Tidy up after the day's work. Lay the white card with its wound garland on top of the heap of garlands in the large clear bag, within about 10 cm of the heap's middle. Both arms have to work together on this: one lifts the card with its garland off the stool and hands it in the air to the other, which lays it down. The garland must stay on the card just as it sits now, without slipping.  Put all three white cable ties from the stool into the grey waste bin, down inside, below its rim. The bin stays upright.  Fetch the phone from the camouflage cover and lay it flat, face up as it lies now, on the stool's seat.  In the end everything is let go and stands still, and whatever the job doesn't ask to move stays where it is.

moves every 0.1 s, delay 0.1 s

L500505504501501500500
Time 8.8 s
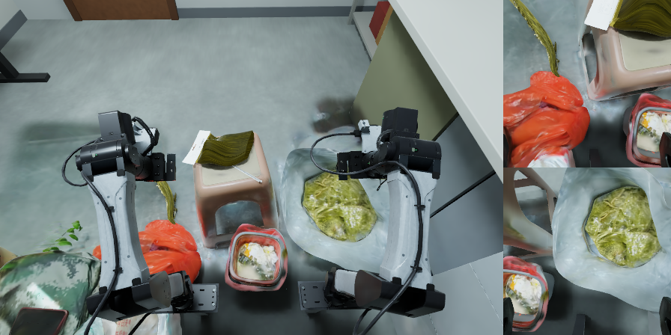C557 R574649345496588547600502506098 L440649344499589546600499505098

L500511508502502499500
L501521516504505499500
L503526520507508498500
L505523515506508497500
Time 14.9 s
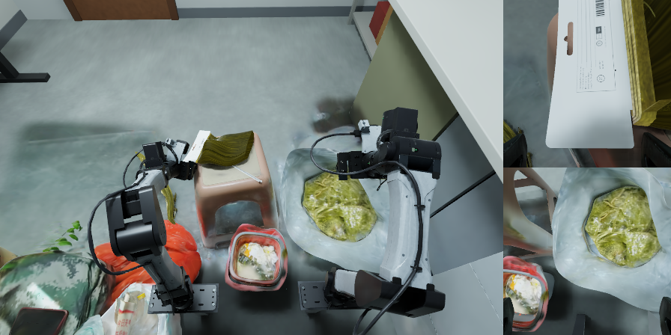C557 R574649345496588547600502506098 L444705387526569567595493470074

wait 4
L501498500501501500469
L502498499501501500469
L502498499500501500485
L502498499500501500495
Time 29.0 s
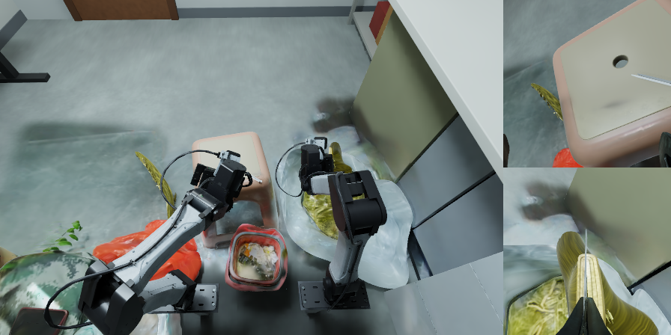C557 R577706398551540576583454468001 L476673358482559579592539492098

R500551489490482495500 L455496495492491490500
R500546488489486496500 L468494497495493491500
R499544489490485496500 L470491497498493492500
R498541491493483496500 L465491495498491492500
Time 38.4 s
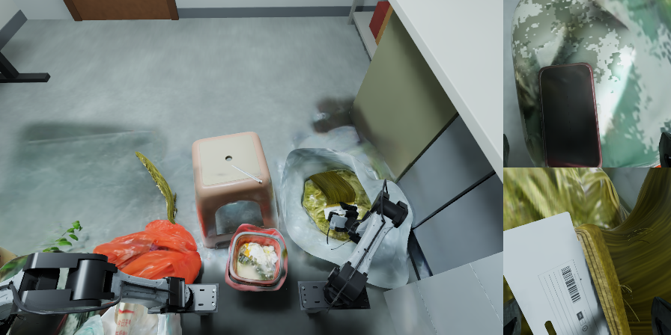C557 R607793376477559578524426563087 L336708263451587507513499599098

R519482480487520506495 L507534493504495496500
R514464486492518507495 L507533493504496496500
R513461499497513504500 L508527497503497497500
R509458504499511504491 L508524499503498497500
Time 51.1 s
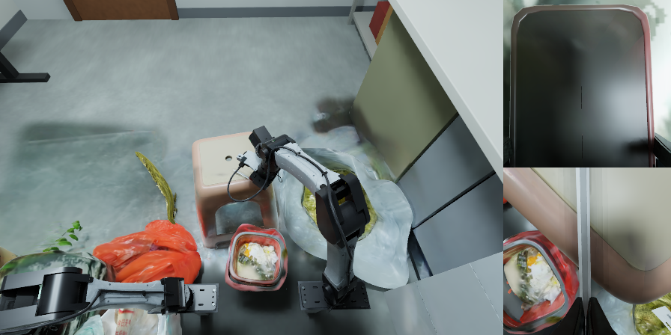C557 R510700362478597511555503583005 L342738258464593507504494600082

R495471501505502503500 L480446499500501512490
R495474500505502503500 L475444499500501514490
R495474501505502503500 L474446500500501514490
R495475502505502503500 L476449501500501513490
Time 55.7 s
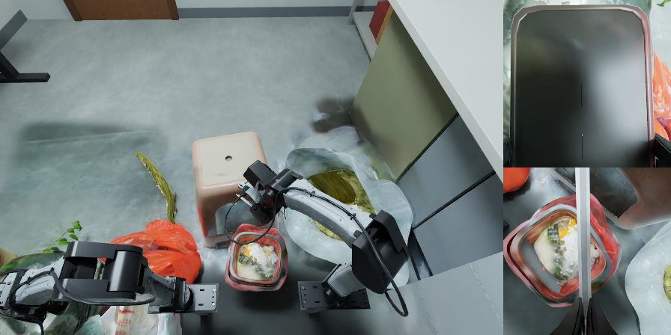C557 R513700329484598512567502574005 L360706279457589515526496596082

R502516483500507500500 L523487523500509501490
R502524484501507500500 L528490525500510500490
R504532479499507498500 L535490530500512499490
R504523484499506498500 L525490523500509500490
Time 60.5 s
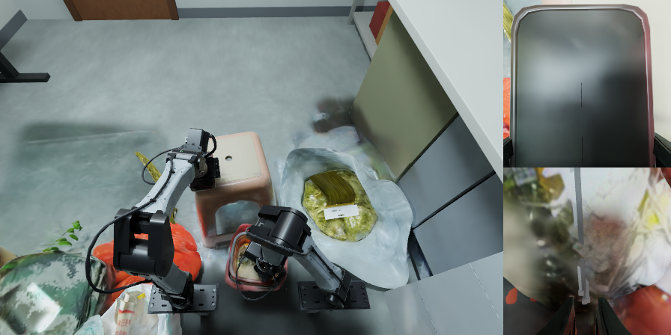C557 R518769305493599511578499562016 L464694373494590544599499514082

R494476503502499503500 L522501528501501502490
R498467501 L524500531502501502490
R497459502501499503500 L529501535502503502490
R495470503502500504500 L520502525501501502490
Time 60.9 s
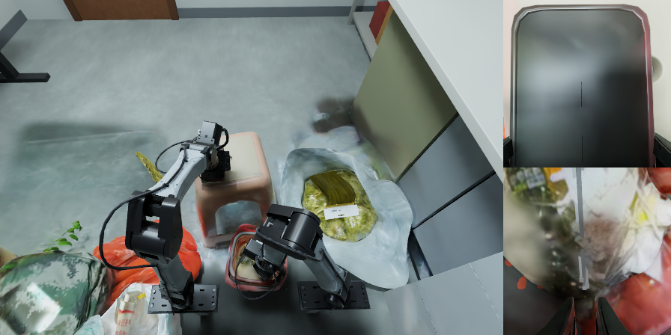C557 R517761306492599512578499562016 L473696382497590544600499509082

R498469502501500503500 L515503521501500503490
R503465498 L513504520501500502490
R499455501 L516506522501500502490
R493464504502499505500 L513506517
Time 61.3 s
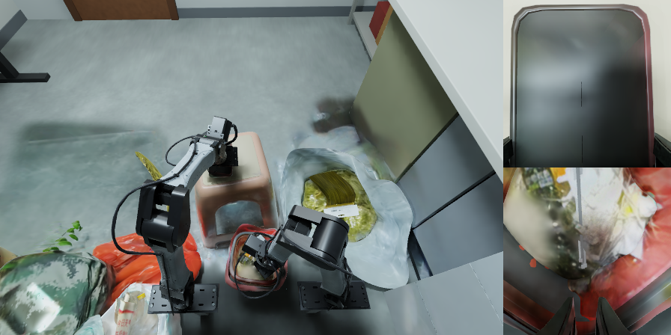C557 R519750305494599511578498562016 L478698387498590544600499506082

R492465505502499505500 L510507514
R492461504502499504500 L507507513502498502490
R491455505502500505500 L506508514502498502490
R487459508503500506500 L506511513502498502490
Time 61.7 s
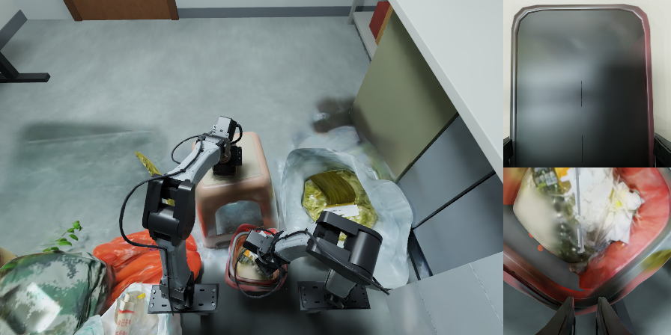C557 R520739305494599511578498562017 L480701389499590543600499504082

R488465507503499505500 L506512512502498502490
R491478505502499504500 L504509510502497502490
R492487505502500504500 L502508507500497503490
R493492504502500504500 L500507505500497503490
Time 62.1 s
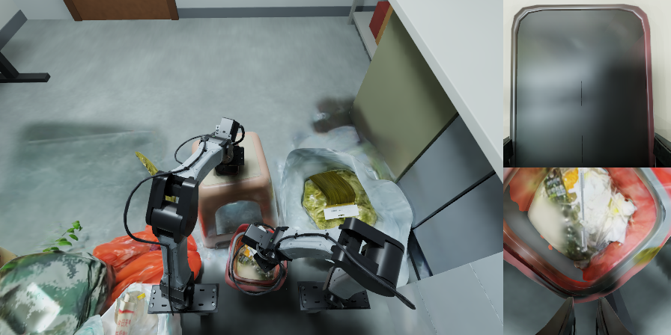C557 R518732306492599512578499562017 L482703391499589545600499504082

R494493503501499503500 L500506506500497503490
R495493503501499503500 L500506505500497503517
R495493503501500503500 L500506505500497503517
R495494503501500503500 L500501505500497503512
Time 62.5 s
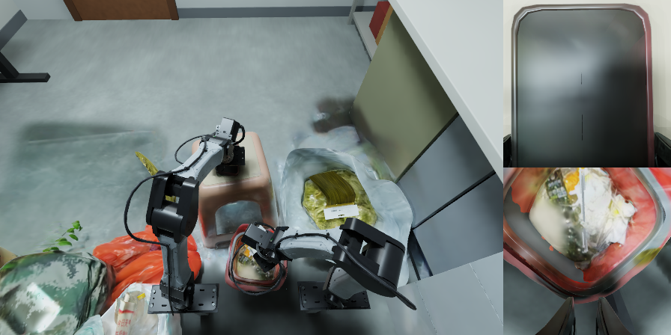C557 R517731306491599512578499562017 L482703391499589545600499504097

R496496502 L500497505500498502500
R498499501 L499483502
L498472499
L498475501
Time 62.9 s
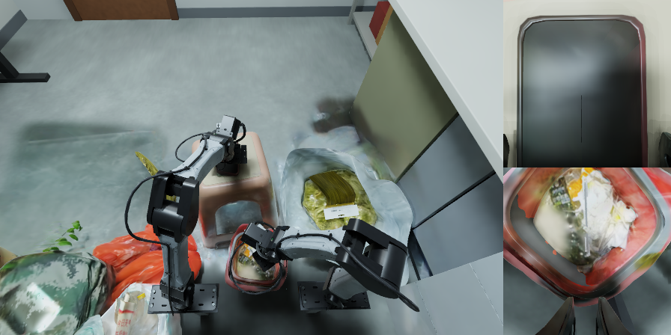C557 R517730306490599513578500562017 L482699391497590544600501505098

L498472501
L497471498
L497467498
L498466500503498500500
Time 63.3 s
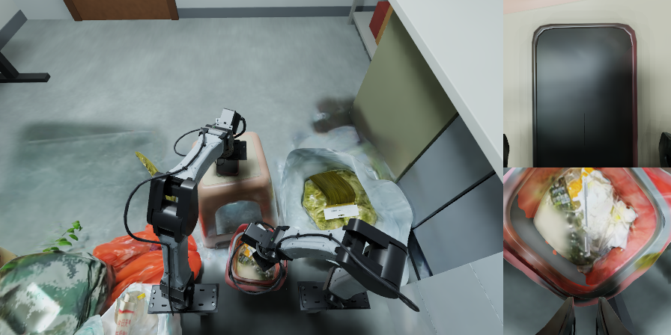C557 R516730306490599513578500562017 L482694391497590542600501505098

L498469499503498500500
L498473500503498500500
L497476499503498500500
L497478499503498500500
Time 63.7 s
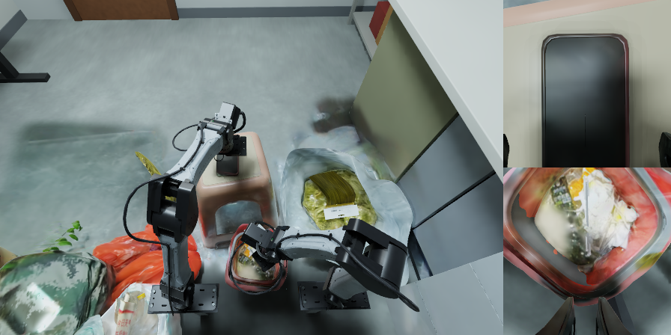C557 R516730306490599512578500562017 L482689391497591542600501505098

L497478499503499500500
L497477499503499500500
L497476498503499500500
L497478498503498500500
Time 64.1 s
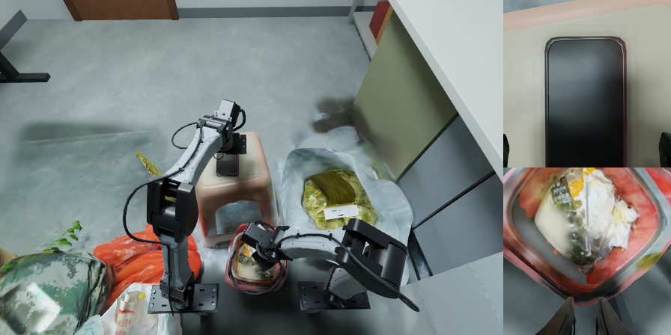C557 R516730306490599512578500562017 L482686391497591542600501505098

L497481499503498500500
L497484499503498500500
L497485499503499500500
L497486498503499501500
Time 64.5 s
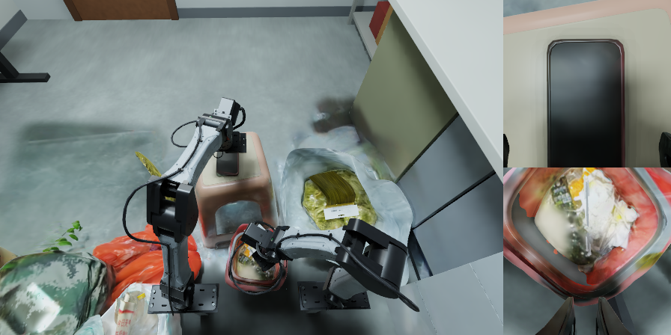C557 R516730306490599512578500562017 L482685391497590543600501505098

L497486498503499501500
L497488499503499500500
L499492500
L500497500
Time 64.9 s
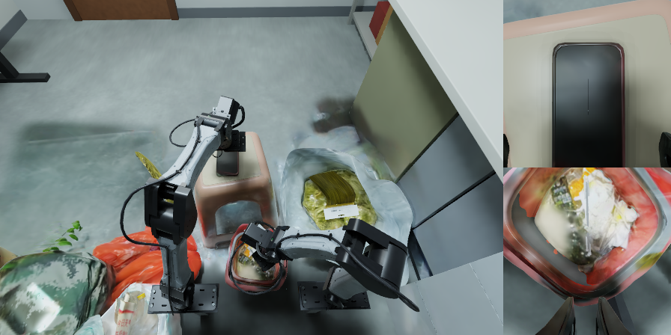C557 R516730306490599512578500562017 L481681390497589545600501506098

hold
hold
hold
hold
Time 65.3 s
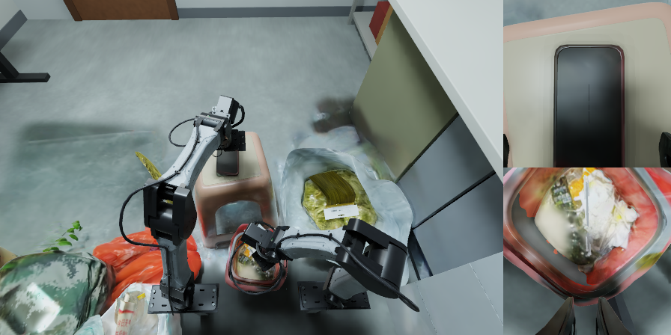C557 R516730306490599512578500562017 L481681390496589545600501506098

hold
hold
hold
hold
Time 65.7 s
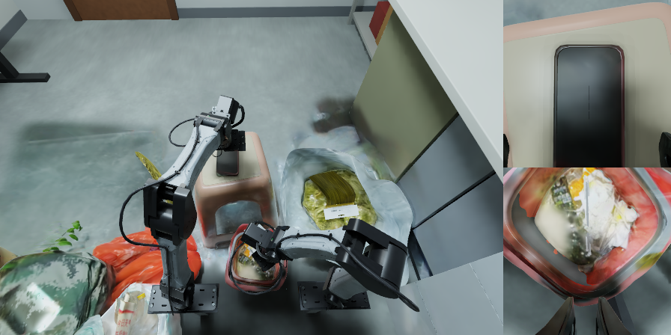C557 R516730306490599512578500562017 L481681390496589545600501506098

hold
hold
hold
hold
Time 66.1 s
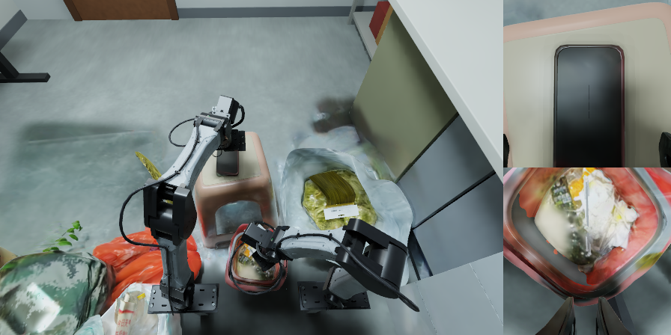C557 R516730306490599512578500562017 L481681390496589545600501506098

done
